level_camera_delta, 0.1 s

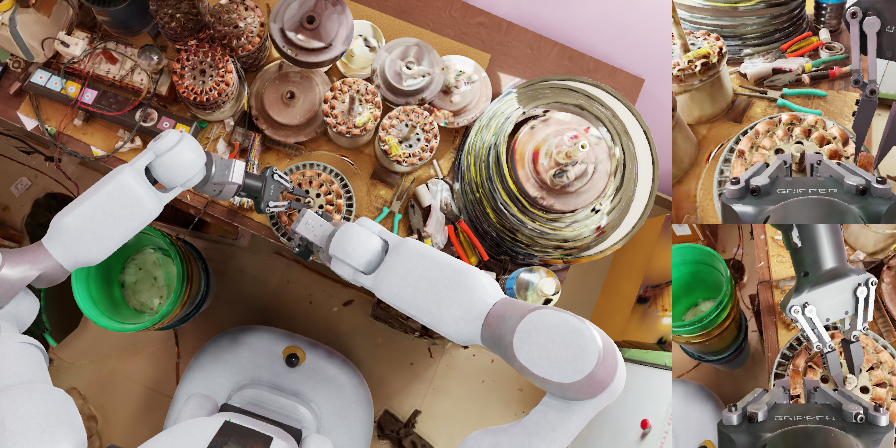R -69 1242 148, -39 89 25, 52 0 85, 13. L -41 1271 202, 76 64 -12, -16 0 -99, 15. Camera 1351, 1 99 12, 100 -1 0

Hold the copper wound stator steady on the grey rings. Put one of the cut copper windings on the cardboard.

R526499493500493500487 L500500500500500500485
